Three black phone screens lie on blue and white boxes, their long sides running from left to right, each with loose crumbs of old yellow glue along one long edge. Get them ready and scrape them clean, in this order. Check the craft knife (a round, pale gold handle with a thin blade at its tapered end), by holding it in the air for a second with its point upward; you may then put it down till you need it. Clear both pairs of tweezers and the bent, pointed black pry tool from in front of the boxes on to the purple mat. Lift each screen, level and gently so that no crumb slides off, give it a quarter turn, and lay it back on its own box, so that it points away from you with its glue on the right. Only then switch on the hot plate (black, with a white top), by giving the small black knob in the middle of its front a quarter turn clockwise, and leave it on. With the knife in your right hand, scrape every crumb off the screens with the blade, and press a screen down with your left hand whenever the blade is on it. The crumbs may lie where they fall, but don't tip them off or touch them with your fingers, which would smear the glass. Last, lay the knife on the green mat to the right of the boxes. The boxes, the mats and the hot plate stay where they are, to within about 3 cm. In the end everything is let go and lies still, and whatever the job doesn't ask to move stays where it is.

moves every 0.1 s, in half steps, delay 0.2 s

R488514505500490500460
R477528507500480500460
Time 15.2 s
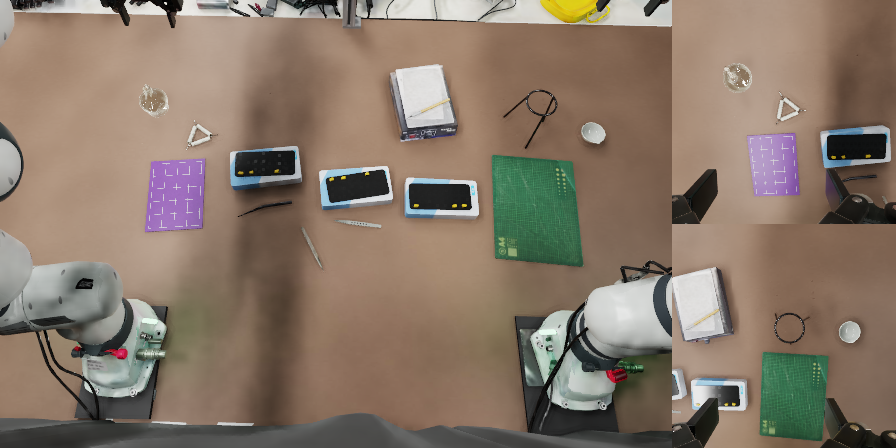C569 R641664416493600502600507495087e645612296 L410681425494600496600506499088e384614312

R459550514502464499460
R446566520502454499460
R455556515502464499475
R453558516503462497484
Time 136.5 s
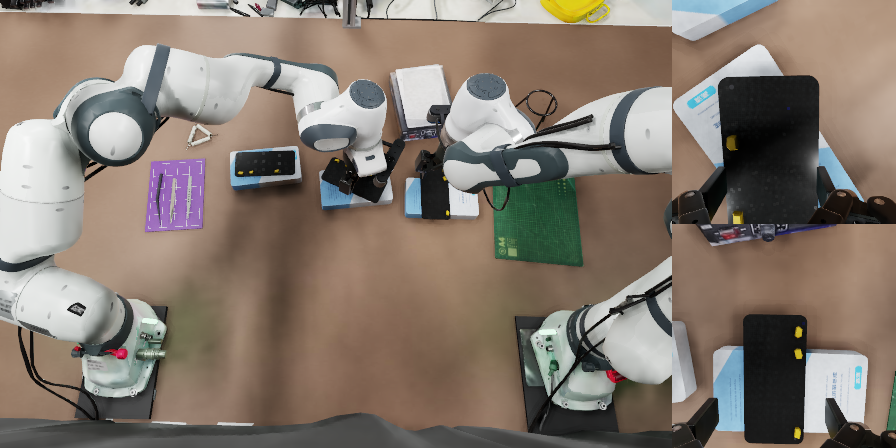C569 R573755376500600500600500498087e626615301 L518766379497600499451498413074e415650347

R497506500 L517488501502554493490
R495506504 L516488500503554495490
R497504505 L516488500503554495490
R498504507 L516488500503556495490
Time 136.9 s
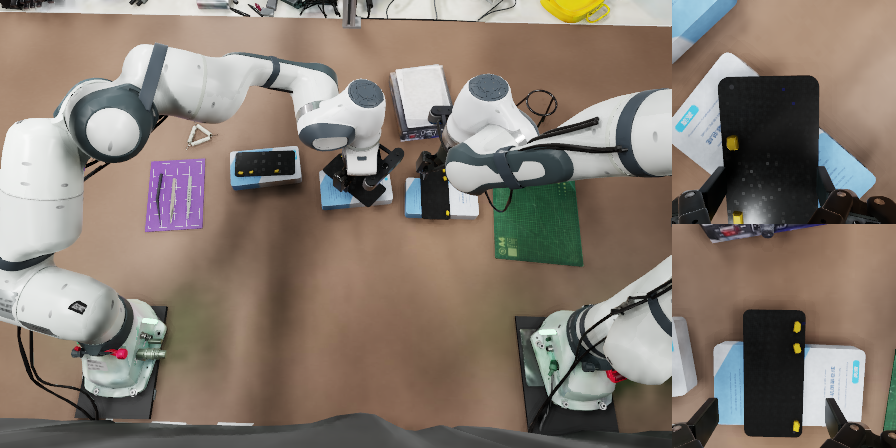C569 R573755374499600500600501498087e627614299 L518766379498600499429498429074e413652349

R498504507 L517486501503556495490
R497504505 L517486501503554495490
R497504505 L517486501502554493490
R497504505 L517486501500554494490
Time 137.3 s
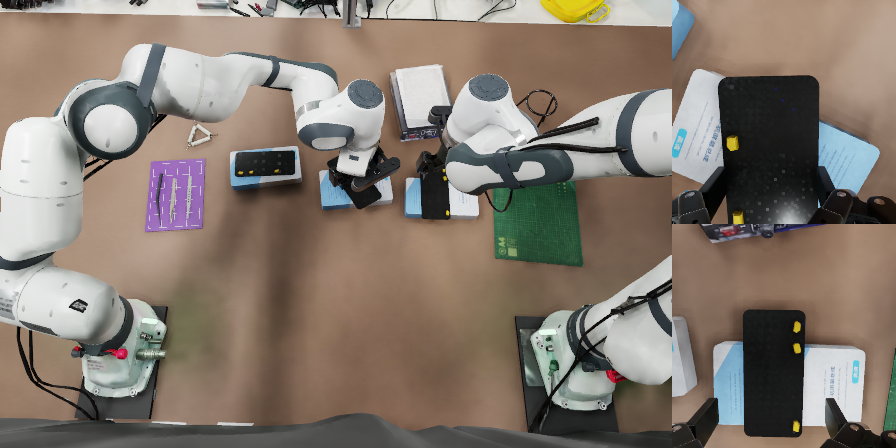C569 R573755374499600500600501498087e627614299 L517766379498600499411498455074e412653350

R497504505 L517488501500554494490
R497504505 L518488503503548495490
R497504505 L521488503503542495490
R497504505 L525496505503532495490
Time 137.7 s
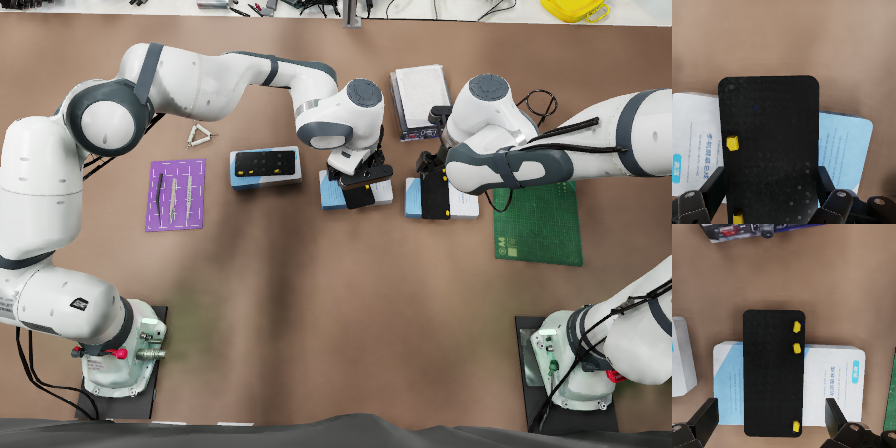C569 R573755374499600500600501498087e627614299 L517766379498600499402498478074e411654351

R497504505 L526504506503524495490
R497504505 L529512509502514493490
R497502505 L532520510502508493490
L535520510502504493490
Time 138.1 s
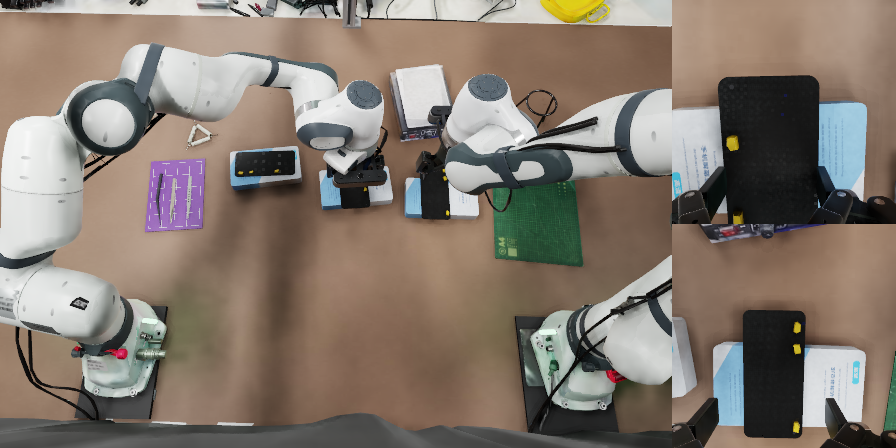C569 R573755375500600500600500498087e627615300 L517768380498600499400498495074e411656353

L535518510505504493490
L535512510505502493490
L535508510505502493490
L533504508508502494490
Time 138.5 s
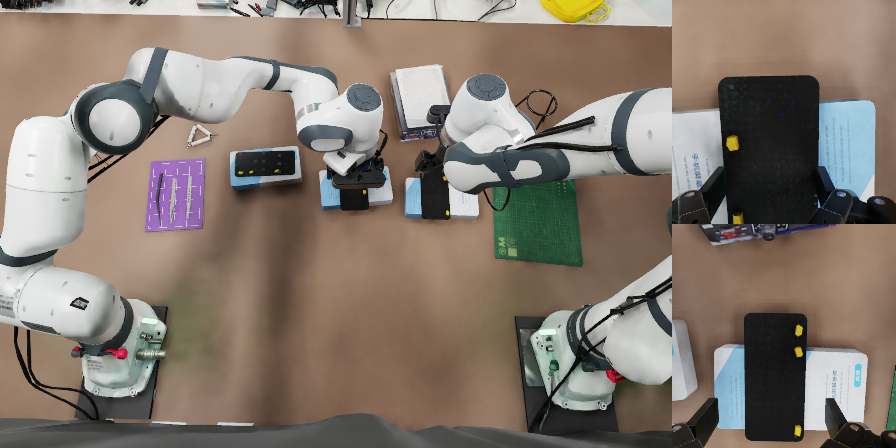C569 R572755375500600500600500498087e626615300 L517773380498600497400498497074e411659354

L532508507508502494490
L527506504506502495490
L520506499506502495490
L516506497506502495490
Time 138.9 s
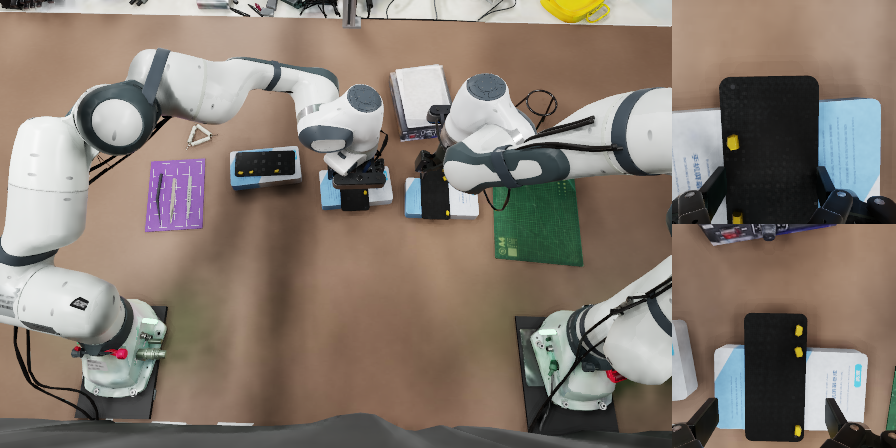C569 R572755375500600500600500498087e626615300 L517773380498600498400498497074e411660354

L516506497506502495490
L516506497506502495490
L516506497506502495514
L516506497506502495514
L516506497506502495514
L519504497505500493507
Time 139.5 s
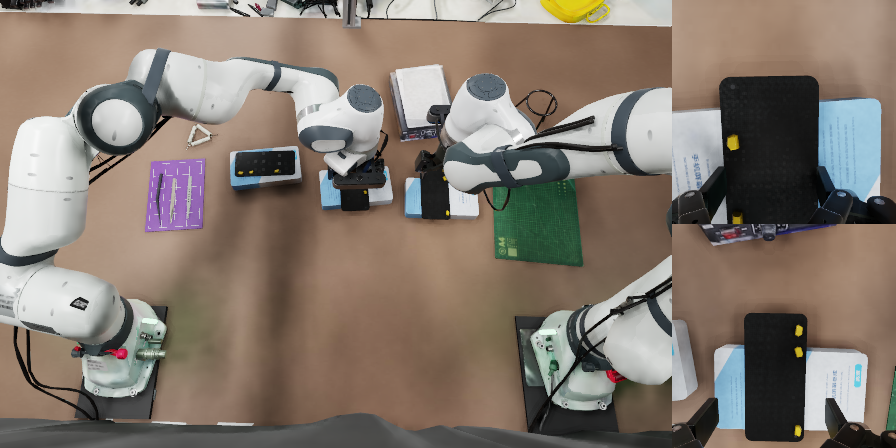C569 R572755375500600500600500498087e626615300 L517773380498600498400498497078e411660354

L519498497505500493500
L514496498
L510494499
L507494499
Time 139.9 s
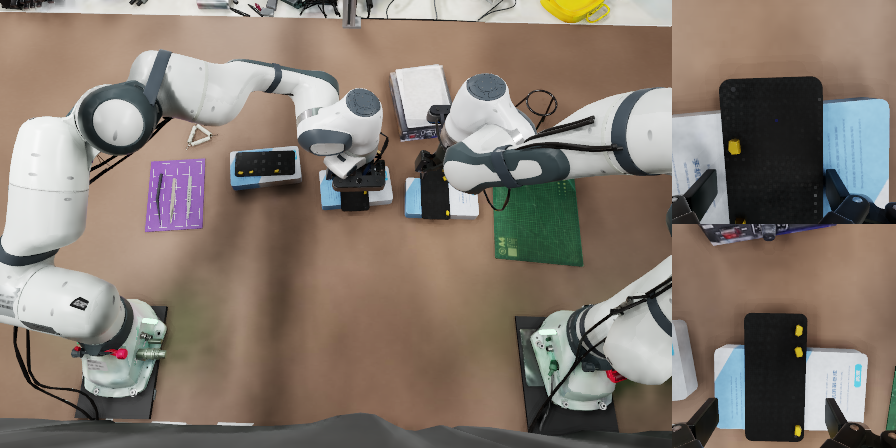C569 R572755375500600500600500498087e626615300 L518774380500600499400500499088e411660354

L504494499
L504494499
L502494499
L500496500
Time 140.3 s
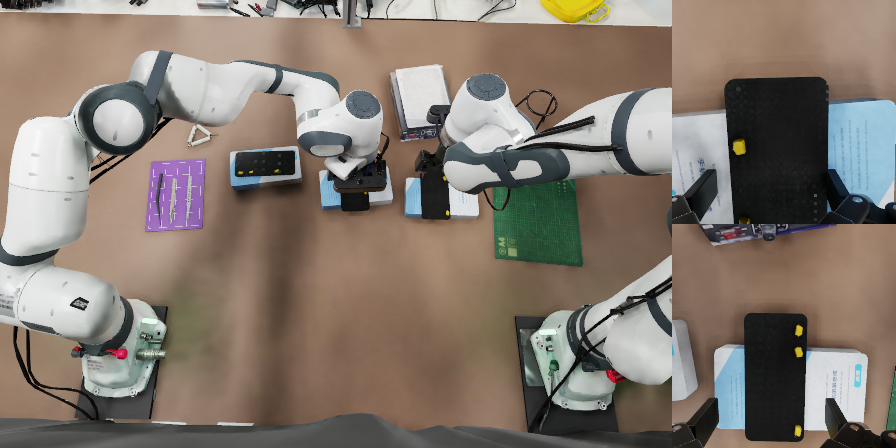C569 R572755375500600500600500498087e626615300 L519774380501600500400501498088e412660354

hold
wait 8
L496472501498498501500
L494448500
L473436505500482503500
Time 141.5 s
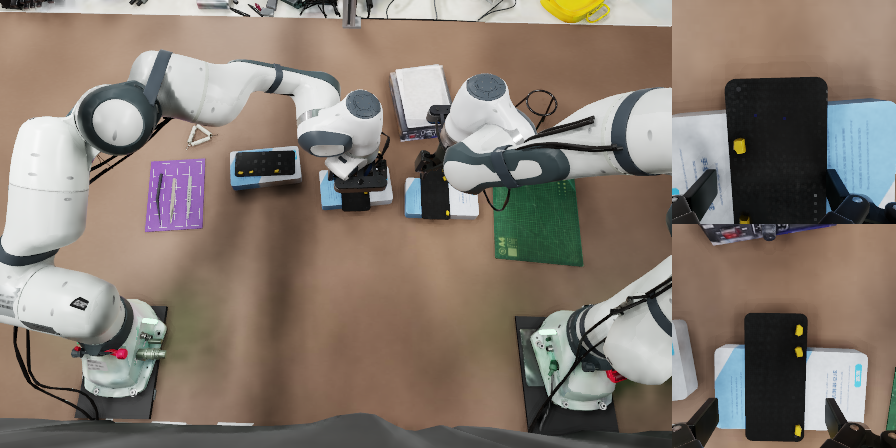C569 R572755375500600500600500498087e626615300 L520774380501600500400501497088e411660354

L451434510500468503500
L430450510498456504500
L415464504495450504500
L409476501494448502500
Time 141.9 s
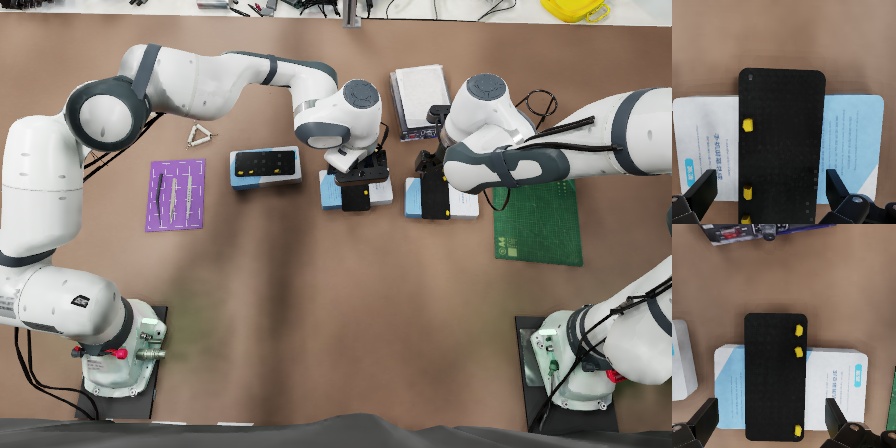C569 R572755375500600500600500498087e626615300 L517765383502600502401502485088e407656354

L413482500496446501500
L415484499494446500500
L418484499494446500500
L419484501497444500500
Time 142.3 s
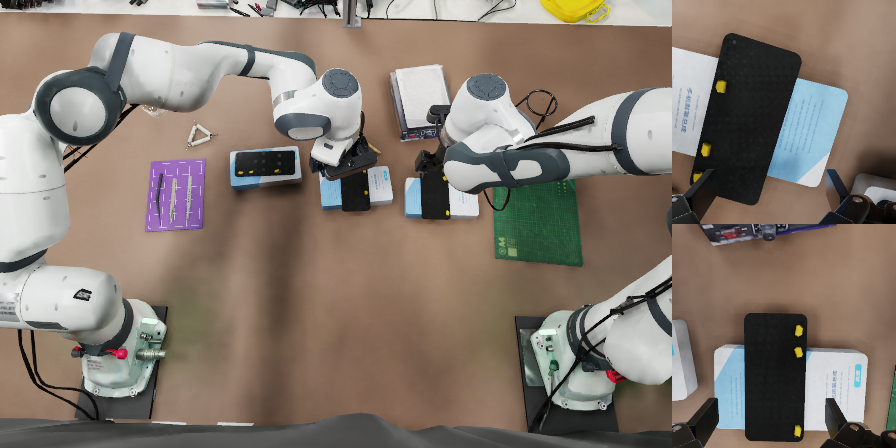C569 R572755375500600500600500498087e626615300 L506763386500600502407501463088e400650353

L419484503497444500500
L419486503497444500500
L417488505497444500500
L417490508497444500500
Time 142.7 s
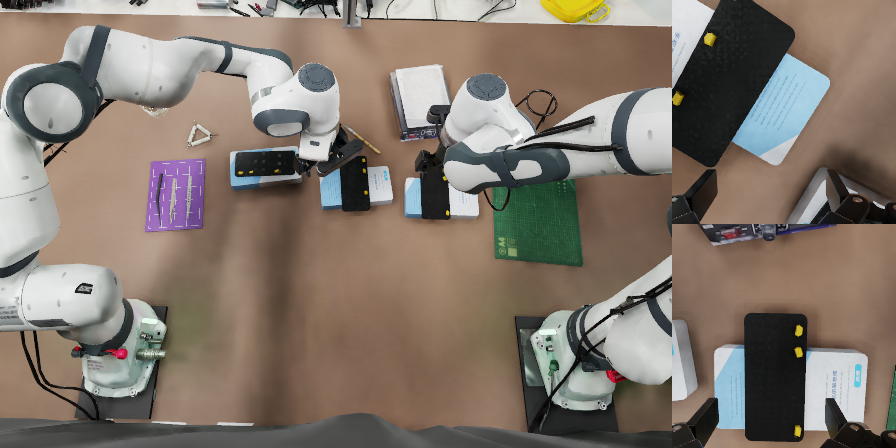C569 R572755375500600500600500498087e626615300 L495763388500600501421501439088e393644351

L418492509497444500500
L418494512498444501500
L418496512498442501500
L421496512500442500500
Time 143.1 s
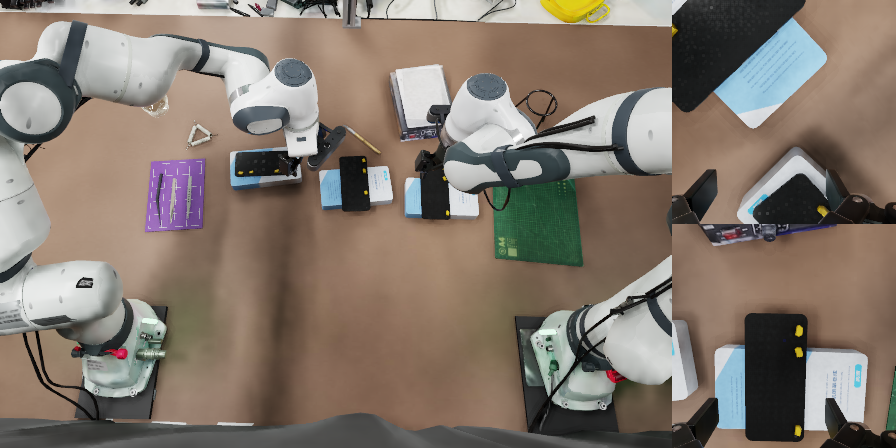C569 R572755375500600500600500498087e626615300 L484762390500600501440501420088e388639348

L421496512500442500500
L421498515499442498500
L421500515499442498500
L422500516500444500500
